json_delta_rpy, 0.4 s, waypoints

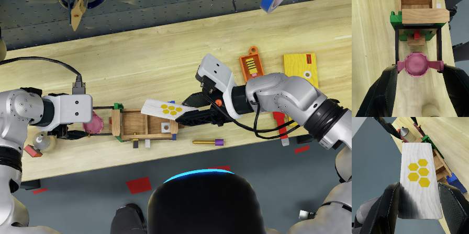R 255 0 173, 0 87 -50, 73 -34 -59, 42. L 269 192 113, -4 -51 -86, -100 8 0, 49. Camera 103 32 1029, 17 -2 -99, -11 -99 0

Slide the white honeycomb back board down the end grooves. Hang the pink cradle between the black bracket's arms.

{"right": {"position": {"x": 0.1, "y": -0.1, "z": -0.3}, "rotation": {"roll": -0.1, "pitch": -0.1, "yaw": 0.0}, "grip": 0.00}, "left": {"position": {"x": -0.6, "y": 0.3, "z": -6.9}, "rotation": {"roll": 0.0, "pitch": -0.4, "yaw": 0.7}, "grip": 0.06}}
